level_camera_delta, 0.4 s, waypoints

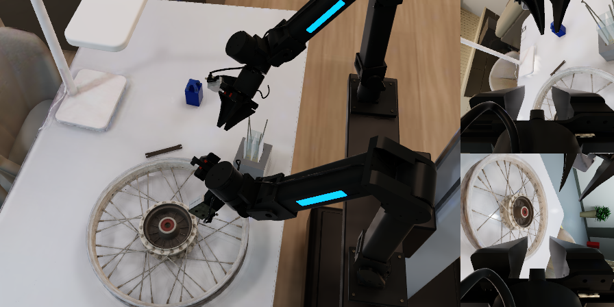R -13 923 655, -49 53 -69, -49 -83 -28, 26. L -48 902 534, -44 50 75, 66 75 -11, 36. Camera 1218, 0 85 53, 100 0 0

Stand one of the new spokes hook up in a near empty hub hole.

R559515529556481524501 L500500500500500500499
